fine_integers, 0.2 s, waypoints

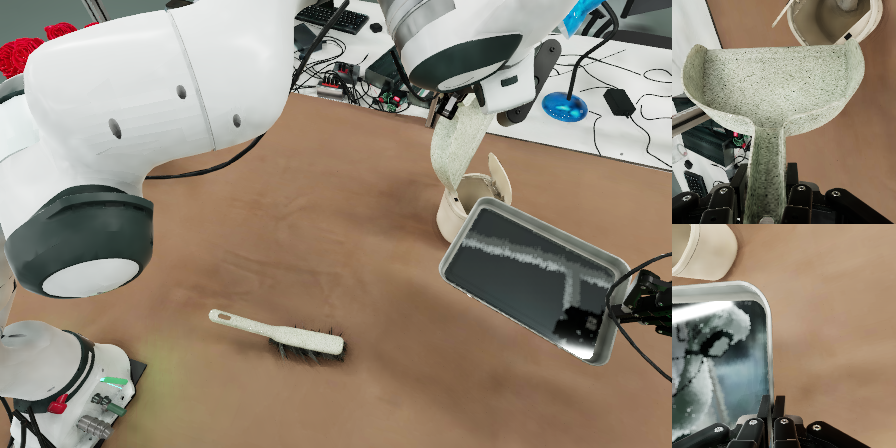R 338 -333 267, 12 36 -92, -25 -89 -38, 6. L 608 -7 381, 51 12 -85, -85 21 -48, 29. Camera 21 10 798, 53 18 -83, 32 -95 0
33762,-33278,26707,-27289,3823,-913,626,60833,-672,38074,-16818,20174,-3313,2854

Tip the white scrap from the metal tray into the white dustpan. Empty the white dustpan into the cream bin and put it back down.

33780,-33310,26715,-27311,3865,-887,0,60753,-1555,38707,-16334,20588,-3377,13
